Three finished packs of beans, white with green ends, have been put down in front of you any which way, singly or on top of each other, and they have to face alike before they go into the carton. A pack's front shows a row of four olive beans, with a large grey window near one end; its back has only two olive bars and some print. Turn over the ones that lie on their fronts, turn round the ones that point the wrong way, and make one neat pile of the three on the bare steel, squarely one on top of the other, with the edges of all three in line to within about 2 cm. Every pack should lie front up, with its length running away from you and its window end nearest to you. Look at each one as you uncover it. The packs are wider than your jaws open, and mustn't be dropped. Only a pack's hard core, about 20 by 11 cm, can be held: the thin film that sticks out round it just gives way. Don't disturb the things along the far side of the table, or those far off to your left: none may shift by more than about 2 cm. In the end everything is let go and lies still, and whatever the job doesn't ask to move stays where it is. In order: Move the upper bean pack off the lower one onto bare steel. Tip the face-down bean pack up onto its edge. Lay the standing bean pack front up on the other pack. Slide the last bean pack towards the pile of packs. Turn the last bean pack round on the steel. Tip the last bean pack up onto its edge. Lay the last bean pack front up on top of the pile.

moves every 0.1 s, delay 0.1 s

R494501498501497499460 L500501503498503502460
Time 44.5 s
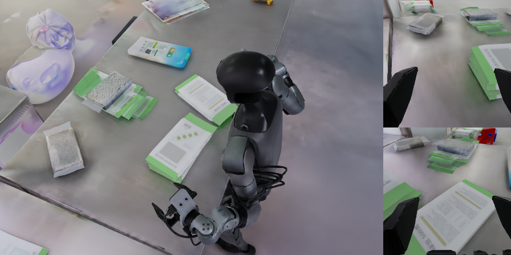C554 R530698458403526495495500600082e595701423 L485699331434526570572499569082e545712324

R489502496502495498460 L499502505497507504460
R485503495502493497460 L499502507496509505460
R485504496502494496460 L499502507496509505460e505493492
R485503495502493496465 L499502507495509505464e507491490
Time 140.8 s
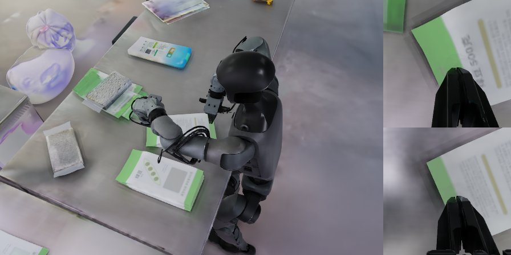C554 R520725413488590458403500526000e557667460 L465722412513596524595495468000e487674366

L499498501
L499498501
hold
hold
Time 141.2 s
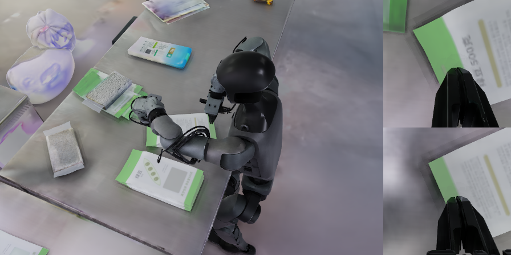C554 R521725413489590457403500525000e557667460 L465721413512596524595496468000e487674366

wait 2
R494500503501498502500 L502500499500502502540
R489500505501495503500 L504499499501504503540
R484500508502494504500 L506499498501506504534
R483500509502494504500 L507500498501506503515
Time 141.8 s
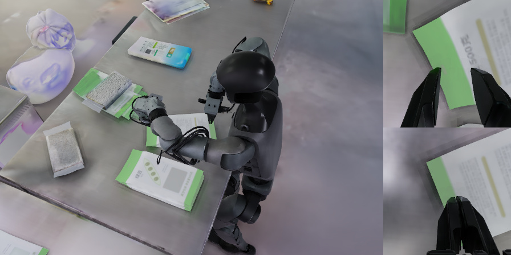C554 R518725414489590457402497520000e557668460 L466721412510596525594499465042e486673364

R483500508502493504500 L508501497501506503500
R485500507501494504500 L507502497501505502500
R485500507501494504500 L508502497501505502500
R484499508502493504500 L508502498502505502500
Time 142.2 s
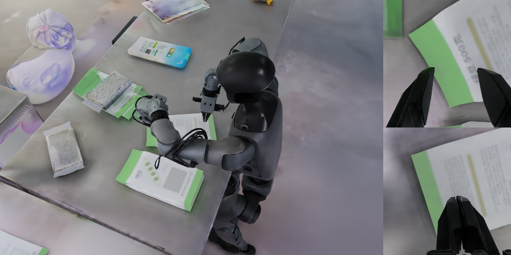C554 R514725416488590458401493513000e555669460 L468720411508597525591504458046e485673360

R483499508502493505500 L509502497502506503500
R482499509502493505500 L509501497502507503500
R483499509502493505500 L509501498502507503500
R482498509502491505500 L509501497502507503500
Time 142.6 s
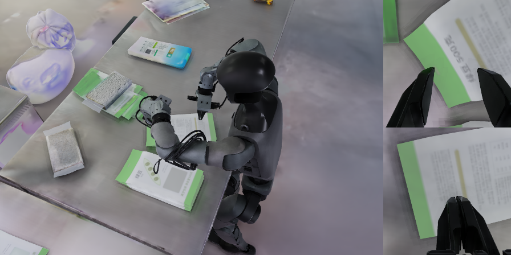C554 R509726419488590458401488503000e553670460 L470720410505596527587509451046e484673357

R482498509502490506500 L510501497502508504500
R482498509502490507500 L511501496502509504500
R484498508502491506500 L510501497502509504500
R483497508503490507500 L511501496502509505500
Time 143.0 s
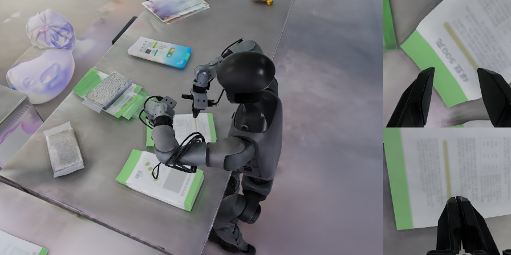C554 R504726422487590458402482491000e550671459 L473719409503596529581514443046e484672353

R482497508503489507500 L512501496503510505500
R482497509503488508500 L513501495503511506500
R483496510503486508500 L514501495503512506500
R483496510503485509500 L516500495503514507500
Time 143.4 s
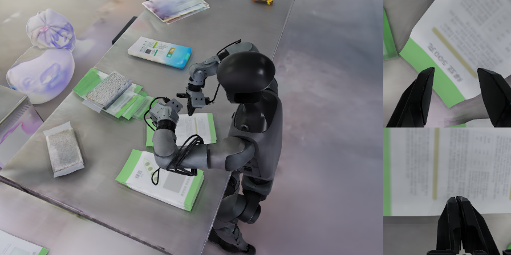C554 R499726425486590459406475476000e548672459 L477719407499595532572523434046e484672349

R485496508503488508500 L514501496503512505500
R485496508503487509500 L514501496503512506500
R484495509503485510500 L515500495503513507500
R486495507502488508500 L513501496502511505500
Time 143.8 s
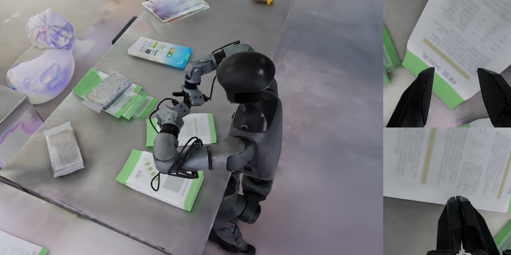C554 R495727428485590460415468459000e545673458 L481718405496593535559531425046e484671346

R487494506502489508500 L513500496503511505500e501505490
R488494506502488509500 L513500496503511506500e501505490
R488494505502488509500e492506496 L512499496503511506500
R490494505501489508500e493505497 L512498498503511505500
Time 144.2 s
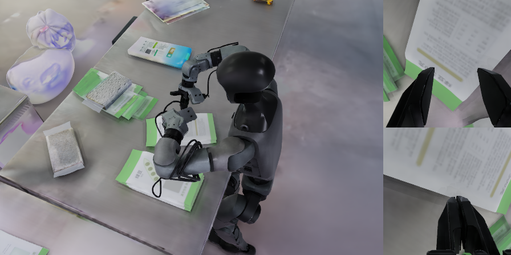C554 R493727431484591461424463446000e542675457 L485718404494592539546537419046e484671342

R491493504501490508500 L511500496503510505500
R492493505502490508500 L512500496503509504500
R492493502501491507500 L511501497502508504500
R494493501500492506500 L510501497502507503500
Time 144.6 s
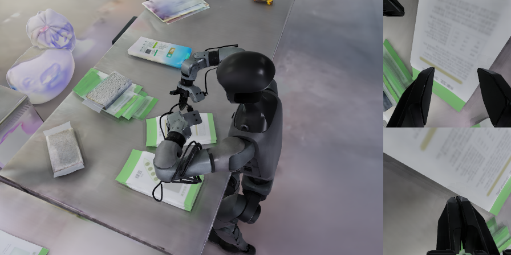C554 R492727432483590461435460436000e540676456 L489717403493590542534542416046e485671340

R495494500500493506500 L508501497501507503500
R496493499500494506500 L507501497502506503500
R496493499500494506500 L507501497501506503500
R496493499500494506500 L507500497502505502500
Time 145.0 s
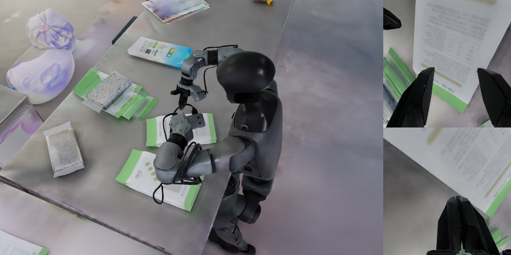C554 R492727433483590460442458430000e540676456 L491717402492589544526545414046e485670339

R496494500500495505500 L507501498501505502500
R496494500500497504500 L505501498501503501500
R496494499500497504500 L506501498501504501500
R496493498500496505500 L506501498501504502500
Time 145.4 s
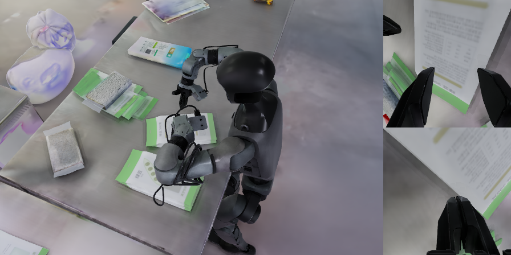C554 R492727433482590460447457427000e540676456 L492717401492589546520546414046e486670337

R497493499500495505500 L506501498501505502500
R498493499500495505500 L506501498501505502500
R499494500500495505500 L506501497501505502500
R499494500500495505500 L507501497501505502500
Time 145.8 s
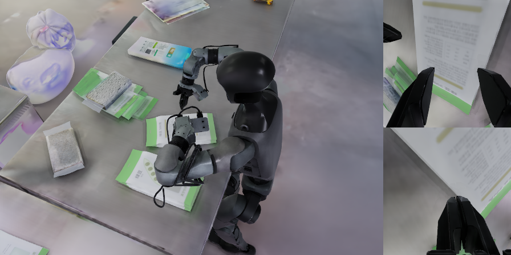C554 R493727434481590460454456423000e540676456 L494717400492588547514548413046e486670336

R499494499500495505500 L507500497502505502500
R498494499499497504500 L506501498501503501500
R498495499499498503500 L504501499
R497495499 L503502499
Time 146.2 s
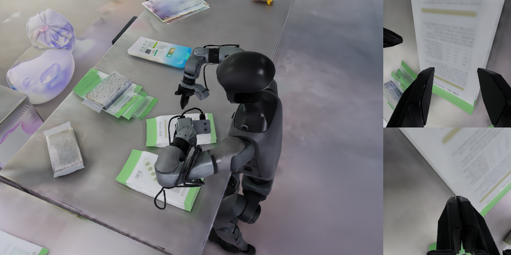C554 R493727434480589460459455420000e540676456 L495716400492587549509549414046e486669336

R497495500 L502502499
R496495499 L502502499
R496495499 L502502499
R497496499 L502502499
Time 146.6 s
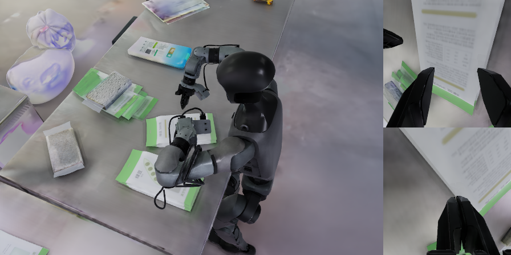C554 R493726434480589460460455420000e540675456 L495716400492587549509550414046e486669336

R498497499 L502502499
R499498499
hold
hold
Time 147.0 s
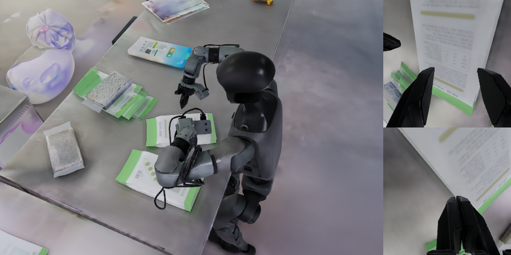C554 R493726433479589459460454421000e540675456 L495717400492587549509549413046e486670336

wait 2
R500506500 L499506500
R499512500 L498512500500501500500
R500518501 L497516500
R501516501 L496513500
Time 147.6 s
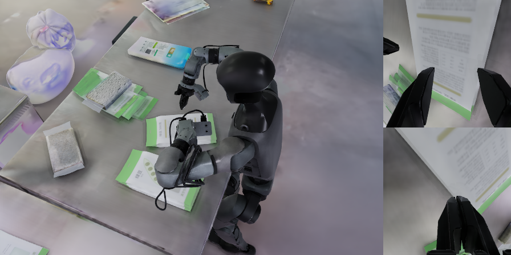C554 R492728433479588458460453421000e540677456 L495720400493587549509549413046e486671336

R501516501 L497513500500501501500
R501518500 L497514500
R501520500 L497516500500502500500
R501517501 L497512500
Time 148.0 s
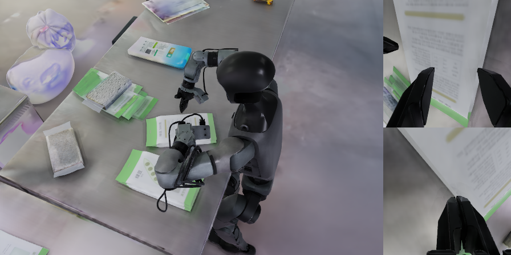C554 R492733433479588458460453421000e539679455 L495725400494587549507549413046e486674336

R502516501 L497512500
R502516501 L499512500
R502512495500499499500 L498507504501500501500
R503506489498498499500 L497500508503500502500
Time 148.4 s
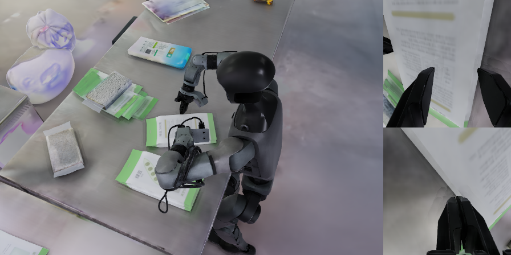C554 R492737433479588458460453422000e539681454 L495729400494587549506550413046e486676337

R503503489498498499500 L497497508503500502500
R502500484496497500500 L497495508503500502500
R502500482495497500500 L497494510503500502500
R503499480495497500500 L496493512504500502500
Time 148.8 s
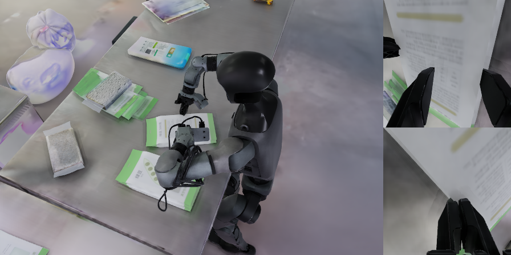C554 R492737430478587456460451422000e539682454 L494729402493586551505552415046e486676338

R503498475493495500500 L496492514505501502500
R503497470491494500500 L496490517507501503500
R504496470491493500500 L496489517507501503500
R508496468490493501500 L497490514507509502500
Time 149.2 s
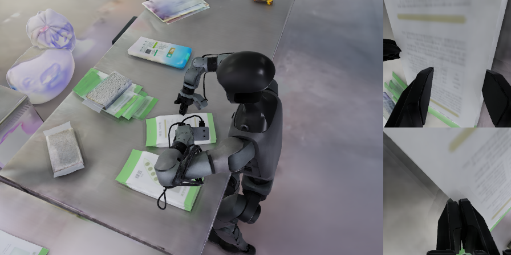C554 R491737431477588458458453423000e541682454 L494729403493586550505551414048e485676339

R513495465490493501500 L499491510506516500500e501497495
R515494463490493501500 L500491508506521500500e501496495
R518494461490491501500 L499491507506522499500
R517494460489491501500 L499491507506522499500
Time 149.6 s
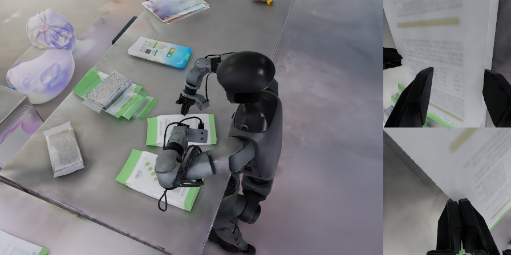C554 R494737430475588460456453424000e544682456 L495729402507586550487551415048e486676338

R517494460489491501500 L498490508507522499500
R514493460489491501500 L498486510508518499500
R513492458489490502500 L498482512508515498500
R508492458487489502500 L498476515508508499500
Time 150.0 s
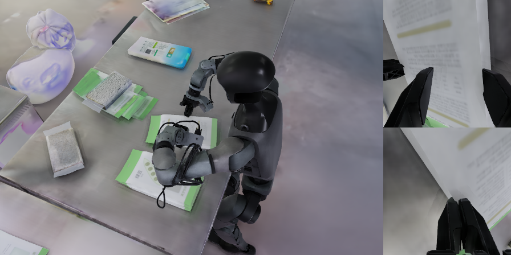C554 R497737427475588460457453423000e547683456 L494729399521586546467550420048e485674339

R504491459486489503500 L500470518508503499500
R501491460486489503500 L503465519509500498500
R500490462486490503500 L506465521510500497500
R498489463485489505500 L508464522509501497500
